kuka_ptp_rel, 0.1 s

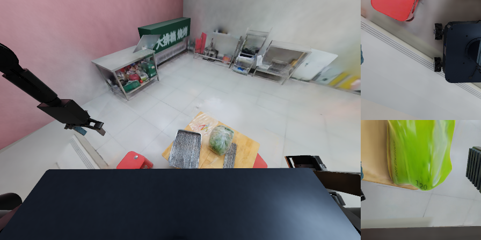R joints -77 66 -79 18 87 93, 83 -357 94, -12 -51 -85, -19 -83 52, 79. L joints -22 8 -111 79 -110 151, 366 423 596, -1 0 -100, -3 -100 0, 84. Torso joints 351. Base. Camera 110 -1 1035, 61 0 -79, -1 -100 0

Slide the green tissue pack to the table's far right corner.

R: PTP_REL {A1 -0.31, A2 0.08, A3 0.87, A4 -0.26, A5 -1.18, A6 0.00}
R: GRIP(84.2)
